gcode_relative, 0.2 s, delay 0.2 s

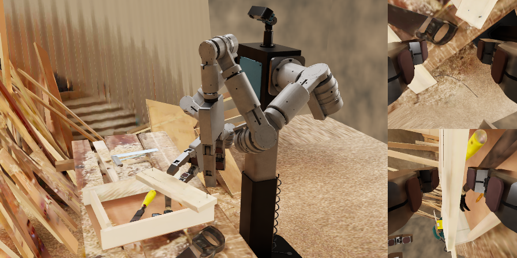R 496 99 96, 83 48 -27, -24 -13 -96, 61. L 437 441 266, -9 -2 -100, -66 -75 7, 102. Camera 948 1614 908, -32 -88 -34, -94 34 0

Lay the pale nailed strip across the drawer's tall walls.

T1 G91 G1 X-9.8 Y-5.5 Z0.2 A1.0 B-1.4 C1.7 S67.8
